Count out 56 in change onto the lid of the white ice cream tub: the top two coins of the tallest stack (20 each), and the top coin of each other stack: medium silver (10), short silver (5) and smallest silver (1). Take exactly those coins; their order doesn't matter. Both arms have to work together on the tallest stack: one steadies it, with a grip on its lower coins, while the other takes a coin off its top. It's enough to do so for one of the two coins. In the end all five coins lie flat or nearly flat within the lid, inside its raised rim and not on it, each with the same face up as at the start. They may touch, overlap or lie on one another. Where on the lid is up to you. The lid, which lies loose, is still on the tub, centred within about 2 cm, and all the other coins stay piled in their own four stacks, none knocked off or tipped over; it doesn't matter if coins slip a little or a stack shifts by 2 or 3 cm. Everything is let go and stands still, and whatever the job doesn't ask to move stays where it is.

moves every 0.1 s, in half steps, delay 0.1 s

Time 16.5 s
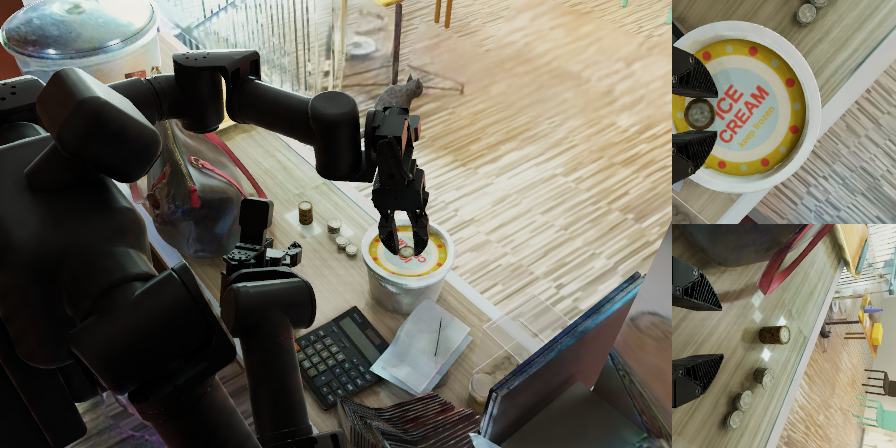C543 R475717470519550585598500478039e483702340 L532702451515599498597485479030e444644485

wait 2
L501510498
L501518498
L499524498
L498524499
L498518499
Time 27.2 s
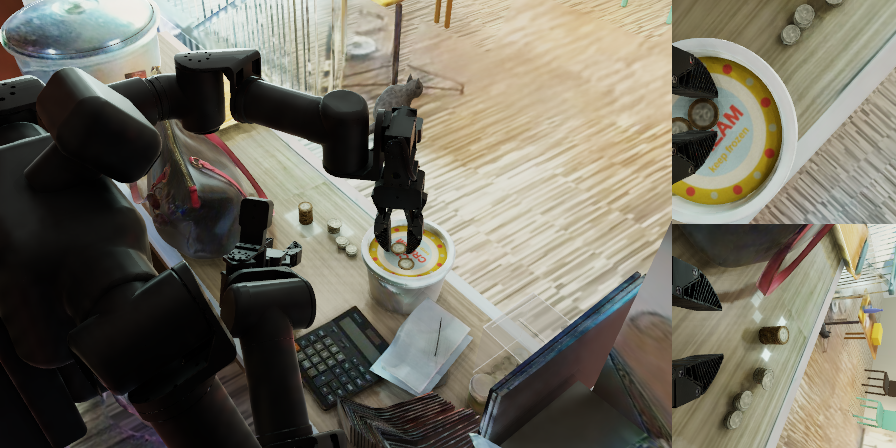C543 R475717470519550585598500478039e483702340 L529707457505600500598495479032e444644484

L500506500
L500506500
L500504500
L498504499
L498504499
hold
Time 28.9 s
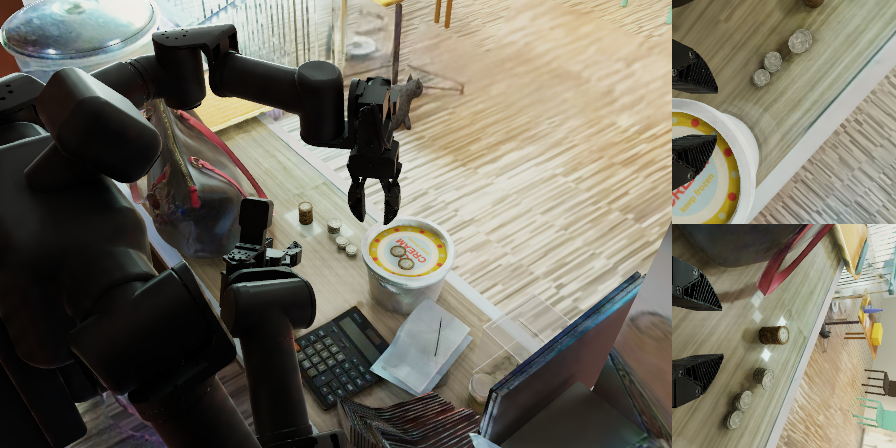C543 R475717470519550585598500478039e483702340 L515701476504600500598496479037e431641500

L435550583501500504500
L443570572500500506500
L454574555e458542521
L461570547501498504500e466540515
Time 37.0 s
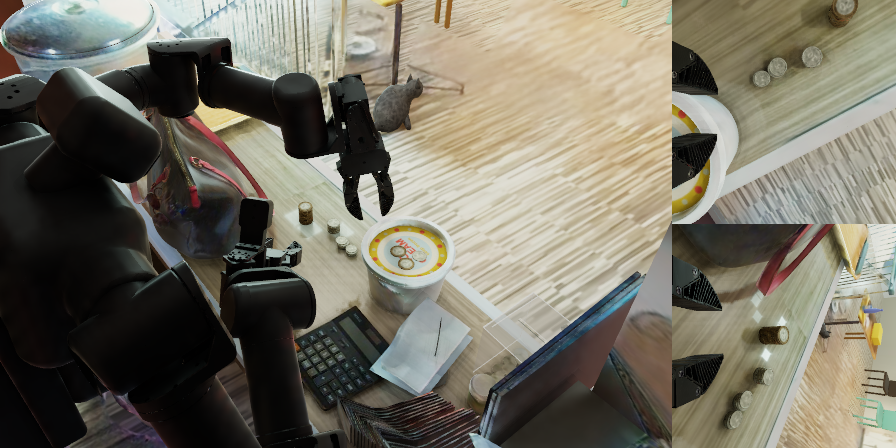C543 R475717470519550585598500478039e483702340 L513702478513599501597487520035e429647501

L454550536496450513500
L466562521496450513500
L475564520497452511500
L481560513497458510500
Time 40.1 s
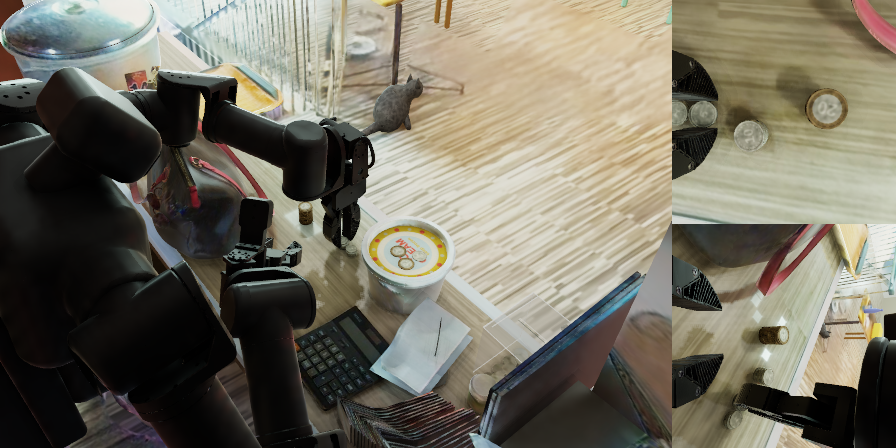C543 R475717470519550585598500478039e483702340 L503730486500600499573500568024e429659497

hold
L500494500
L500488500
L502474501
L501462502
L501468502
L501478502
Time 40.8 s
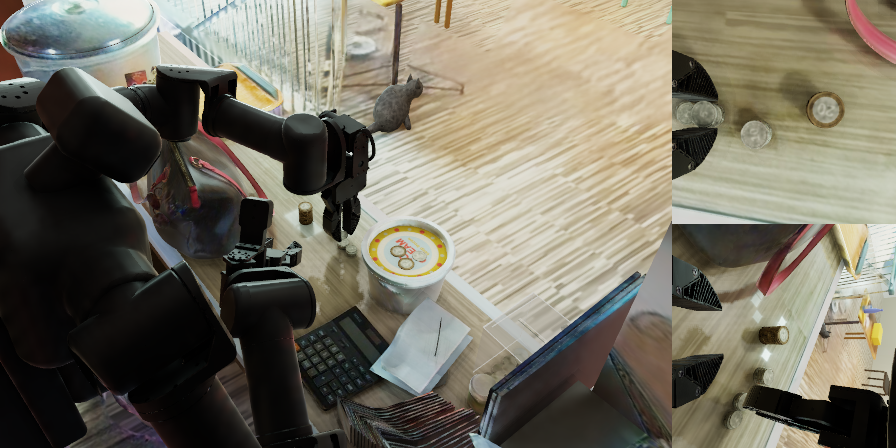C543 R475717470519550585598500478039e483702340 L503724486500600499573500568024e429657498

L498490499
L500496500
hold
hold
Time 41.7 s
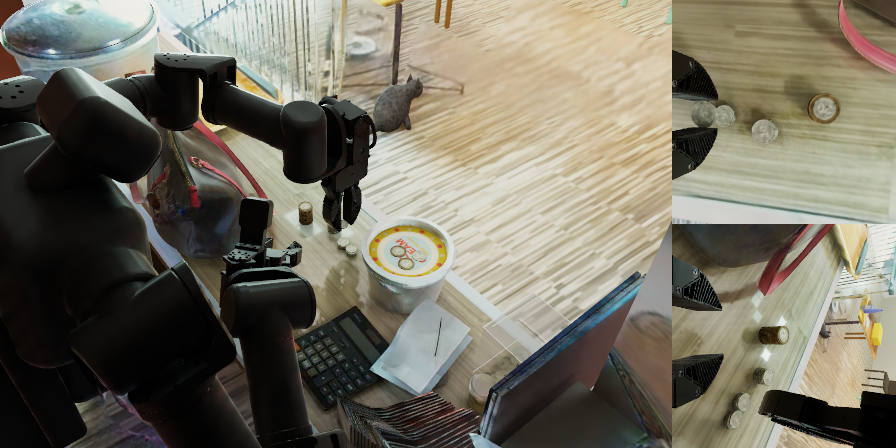C543 R475717470519550585598500478039e483702340 L504714484500600500578500563024e430649499

L531428472502544494500
L539442460502548494500
L546452451503548497500
L563474429501544496500
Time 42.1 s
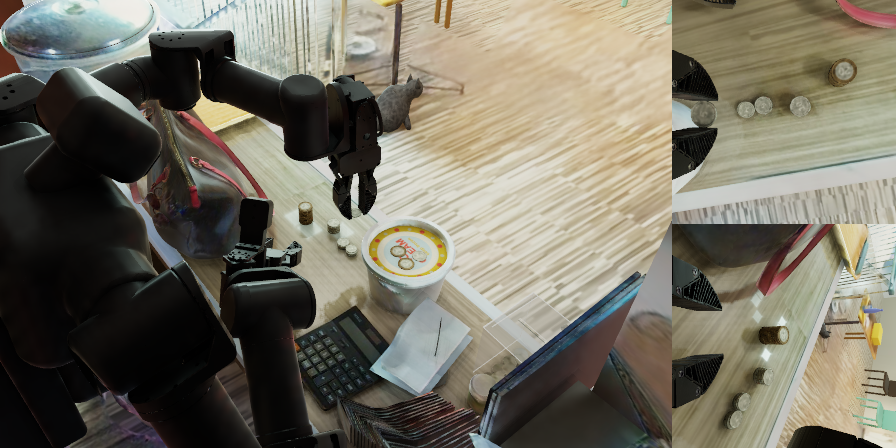C543 R475717470519550585598500478039e483702340 L512703476503600500594498533024e434641497

L578488415501540496500
L573504418501534498500
L563510429501528498500
L539522462501514498500e527530458
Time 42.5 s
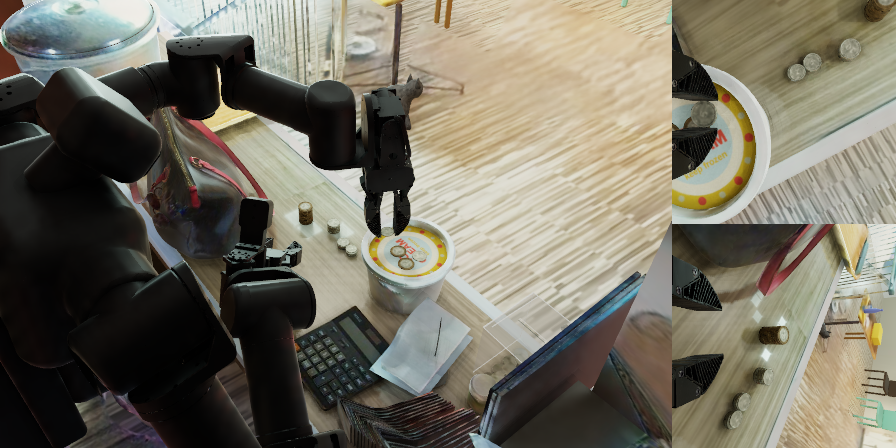C543 R475717470519550585598500478039e483702340 L527702460505600500600495507024e443640487

L516534482e511538476
L501532490
L502518494
L501508498500502500508
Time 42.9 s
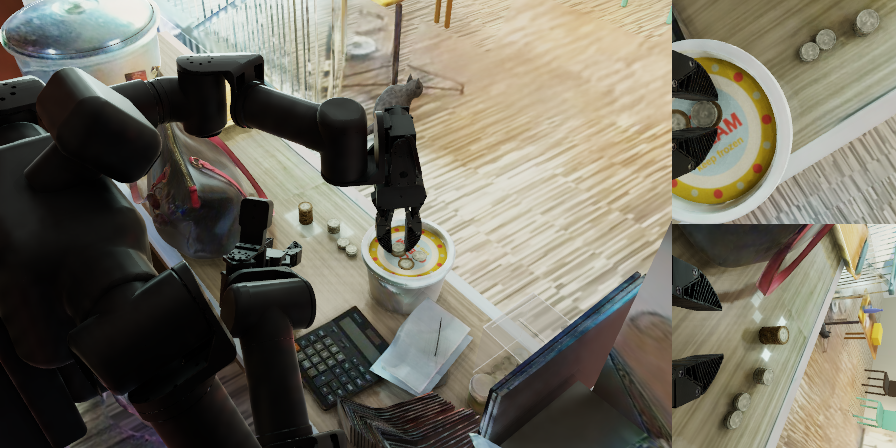C543 R475717470519550585598500478039e483702340 L529707457505600500600495506024e445644482

L500504500500502500508
L500502500500500500507
hold
hold
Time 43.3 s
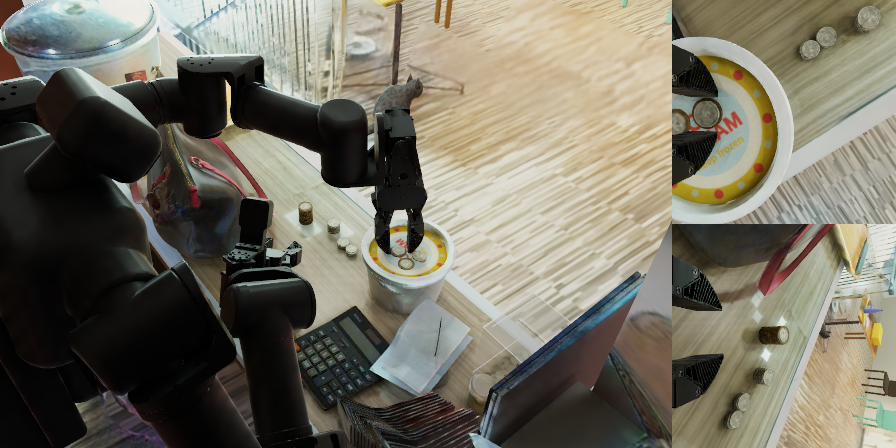C543 R475717470519550585598500478039e483702340 L529707457505600499600495505032e445644483

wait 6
L500492500
L500482500
L480468523500494500500
L461458545500486500500
L438468575499478502500
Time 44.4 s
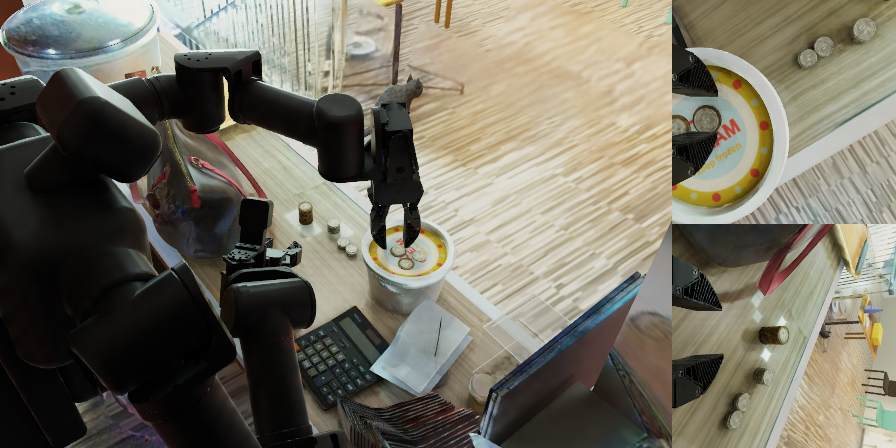C543 R475717470519550585598500478039e483702340 L525703462505600499599495511032e442643488

L424482586499476502500
L427512582501466502500
L439534565501460504500
L463566533499458504500
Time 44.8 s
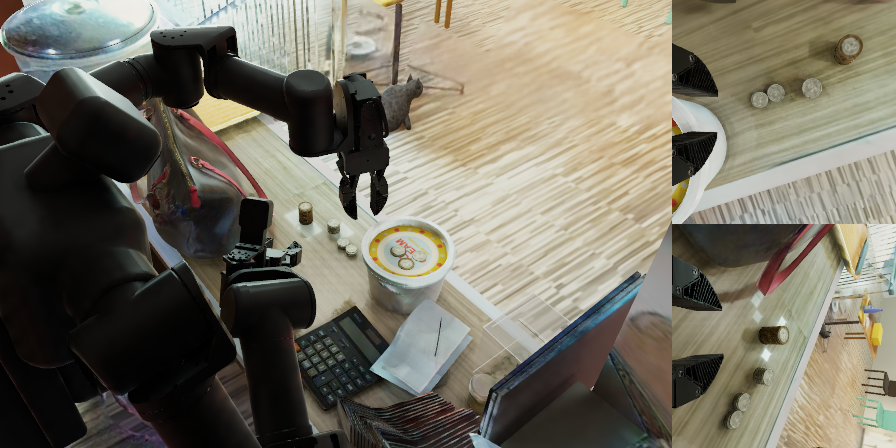C543 R475717470519550585598500478039e483702340 L511704478503600500594497535032e433642498

L483586514499456504500
L490586497498464506500
L495574496498470506500e516558469
L499560498499484502500e507552477
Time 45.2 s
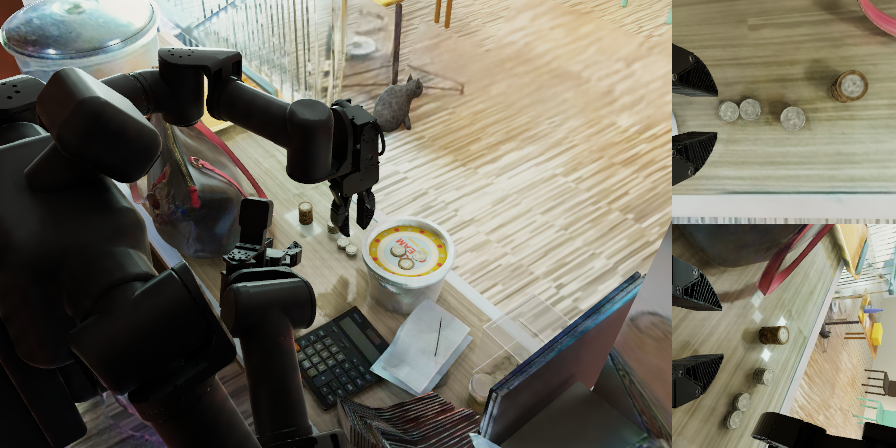C543 R475717470519550585598500478039e483702340 L509720481501600501580499560032e433650496

L498556491
L499536496
L499522496
L502508499
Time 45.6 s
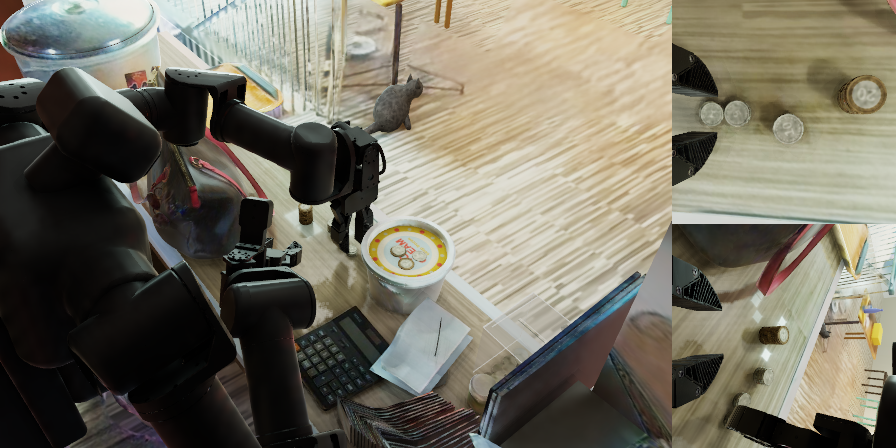C543 R475717470519550585598500478039e483702340 L508728480500600501579499561032e434657494

hold
hold
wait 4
L500504500
L500508500
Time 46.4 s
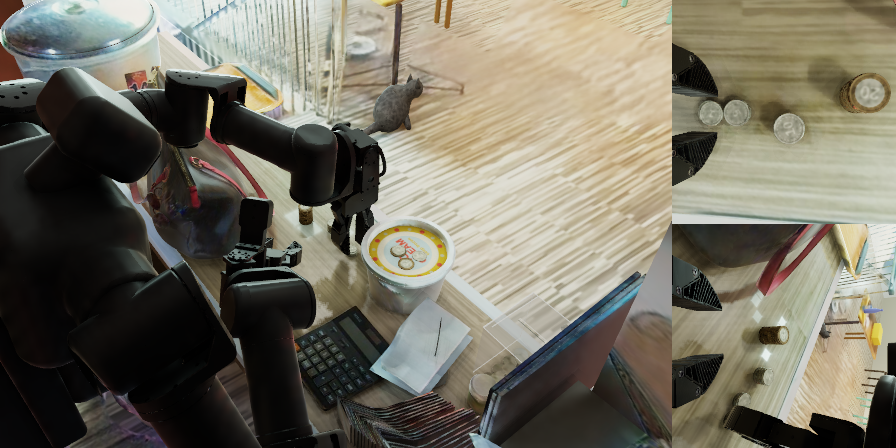C543 R475717470519550585598500478039e483702340 L509729480500600500579499561032e433658493

L500512500
L501508498
L499504498
hold
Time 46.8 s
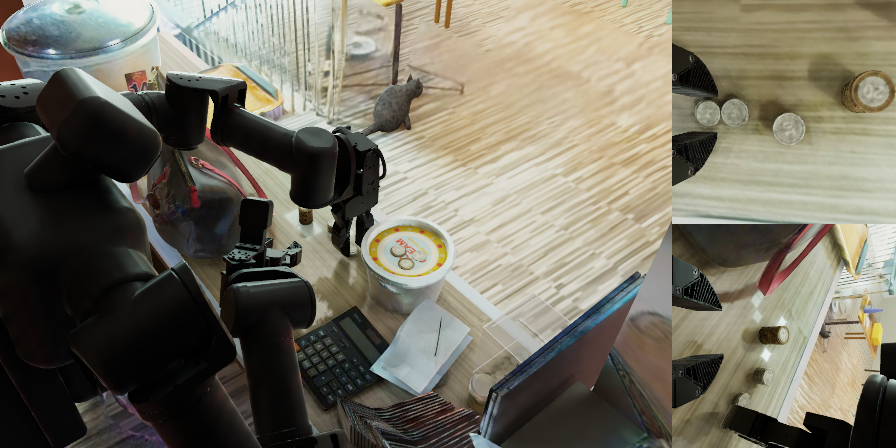C543 R475717470519550585598500478039e483702340 L509730480500600500579500561032e433658493

hold
hold
L500500500500500500487
L499500502500500500487
L499500502500500500490
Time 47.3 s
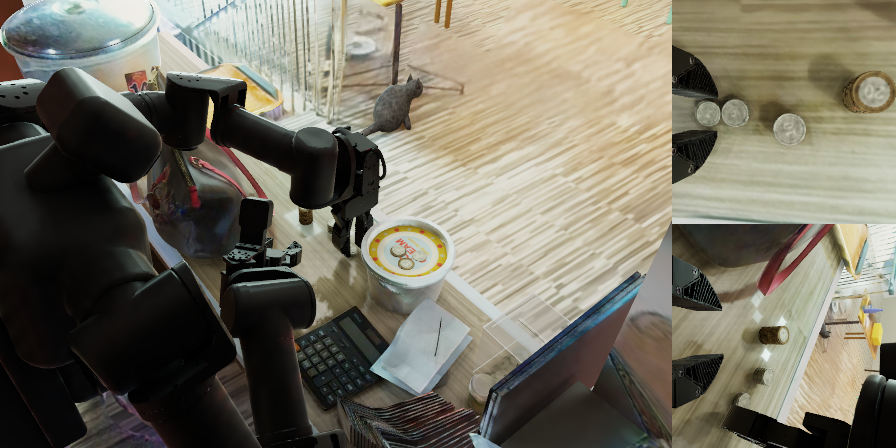C543 R475717470519550585598500478039e483702340 L509730480500600500579500561023e433658493

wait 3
L500500500500500500507
L500494500
L500488500
L500474500
L501462502
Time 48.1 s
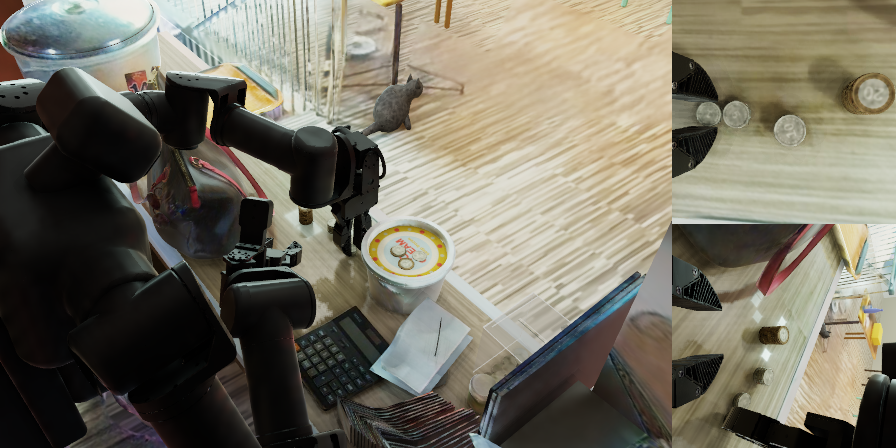C543 R475717470519550585598500478039e483702340 L508728480500600500579500561022e433657493

L501468502
L501478502
L500490500
L499494502
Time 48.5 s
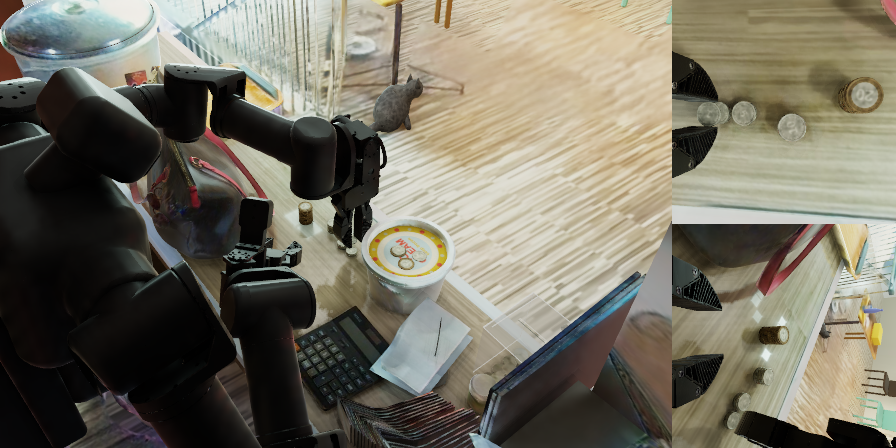C543 R475717470519550585598500478039e483702340 L509724480501600500579499561022e434655494

hold
hold
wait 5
L500488500
L500476500
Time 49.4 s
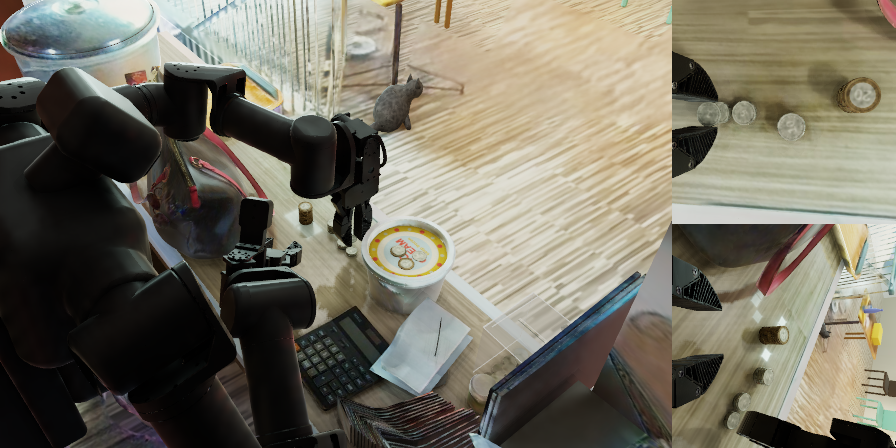C543 R475717470519550585598500478039e483702340 L508723480500600500579500561022e434653495

L509444497499504498500
L516420490499508496500
L535398481502518488500
L547390470501526482500
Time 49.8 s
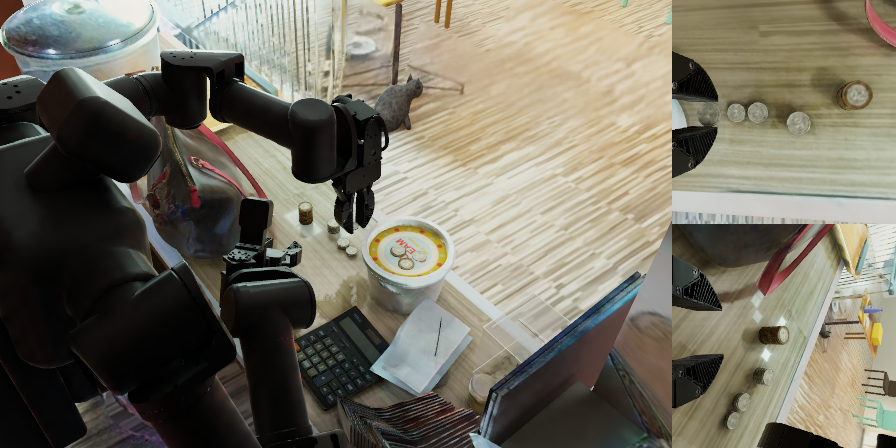C543 R475717470519550585598500478039e483702340 L511709478503600500583498556022e436647494

L566428453501524482500
L581470439500522485500
L573510439498518491500
L563528452498512491500
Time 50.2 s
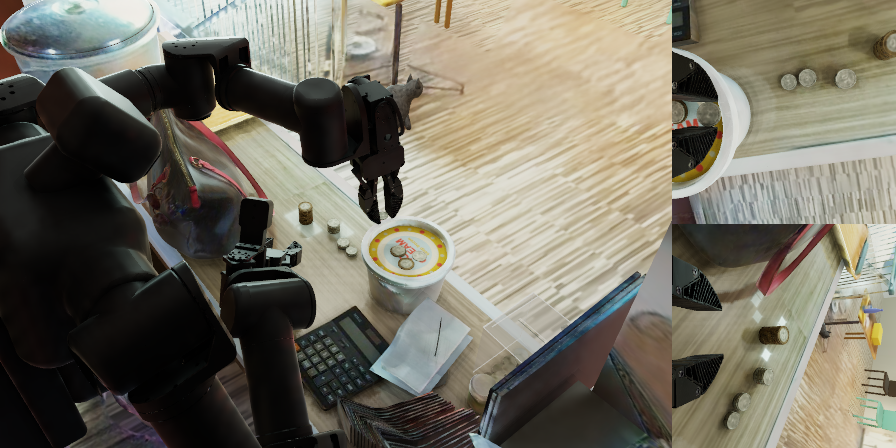C543 R475717470519550585598500478039e483702340 L526699467514599499590488541022e440643490

L533538473499506496500
L512536487
L502526499
L501520498e500522492
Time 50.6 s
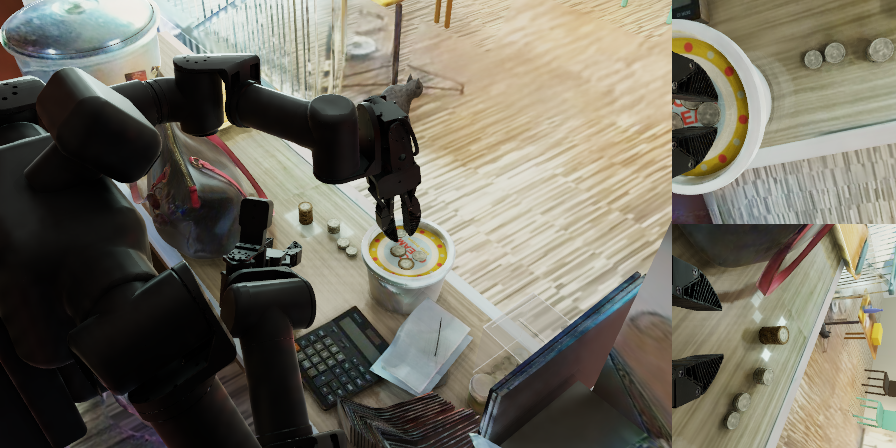C543 R475717470519550585598500478039e483702340 L530706464516599498591486539022e443646485

L501510498500500500514e502518494
L500506494498500501510
L501502496500500500507
hold
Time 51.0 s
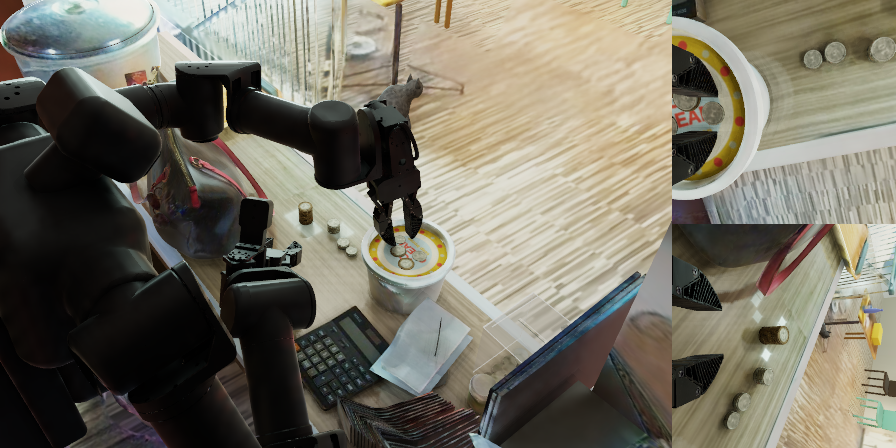C543 R475717470519550585598500478039e483702340 L530707464516599498591486539031e443648485

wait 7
L500492500
L500484500
L485466514
L472452529
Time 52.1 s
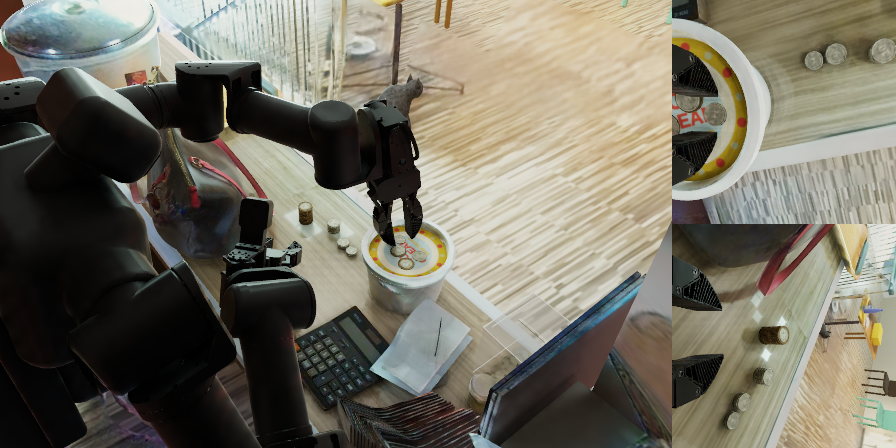C543 R475717470519550585598500478039e483702340 L529705463515599498591487538031e442647487

L453450553499500502500
L440456561
L445464557
L456468543
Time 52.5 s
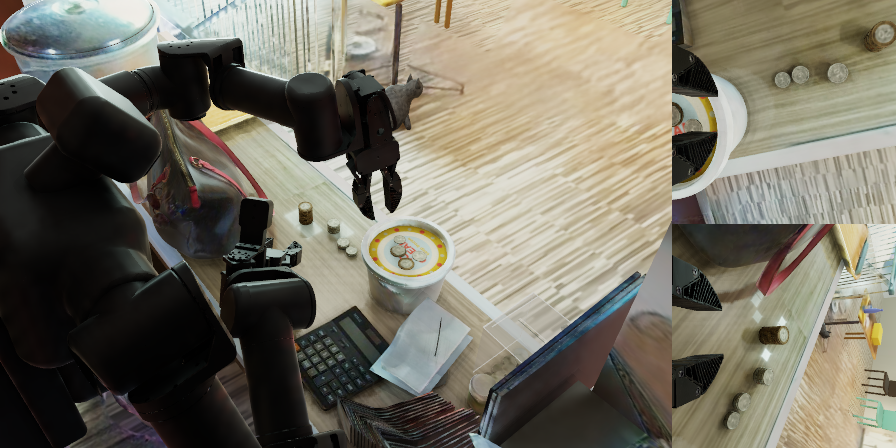C543 R475717470519550585598500478039e483702340 L518696475514599498591488539031e434643496

L470478529
L481486521
L489494507
L497494503
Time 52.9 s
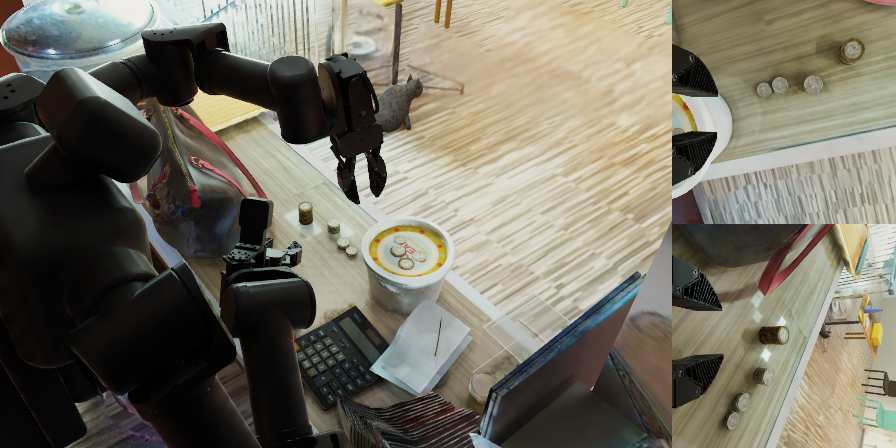C543 R475717470519550585598500478039e483702340 L514694479515599498591487538031e429641501

hold
hold
hold
hold
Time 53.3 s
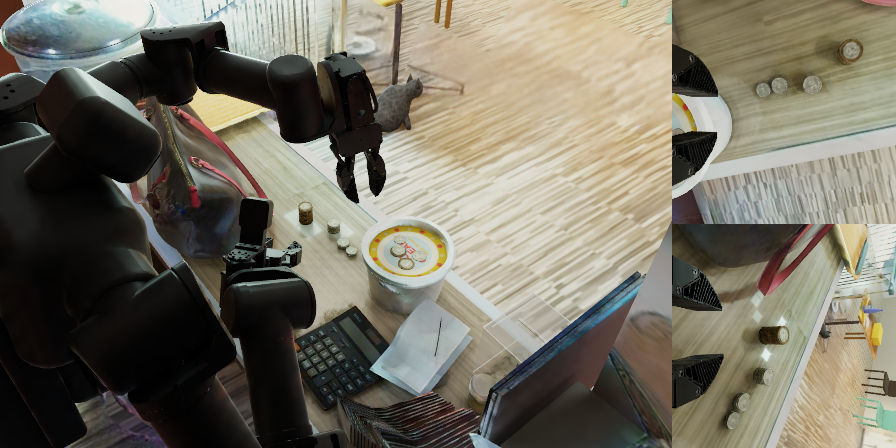C543 R475717470519550585598500478039e483702340 L514693479515599498592487538031e429640502

hold
hold
hold
hold
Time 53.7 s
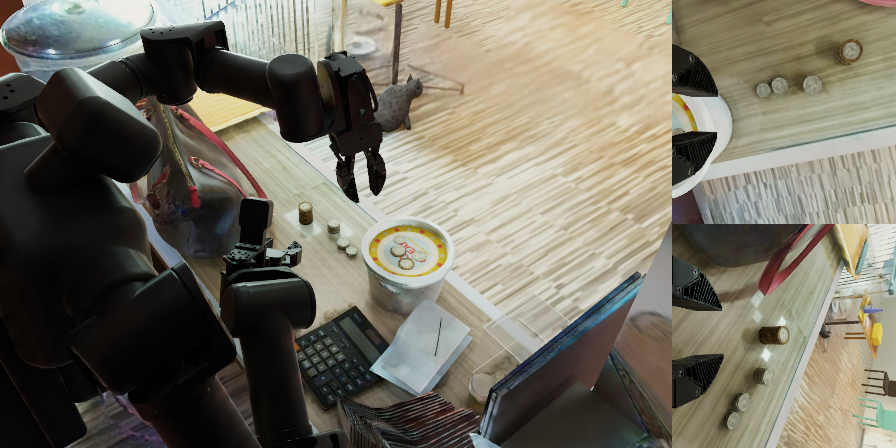C543 R475717470519550585598500478039e483702340 L514693479514599498592487538031e429640502

hold
hold
hold
hold
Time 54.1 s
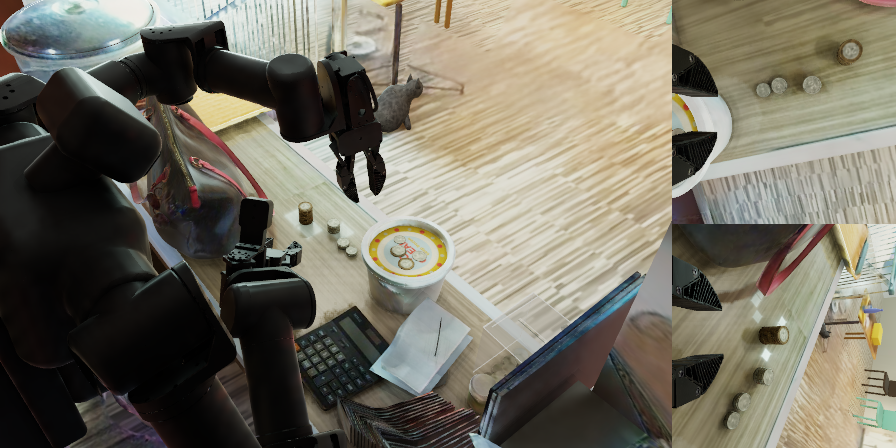C543 R475717470519550585598500478039e483702340 L514693479514599498591487538031e429640502

done
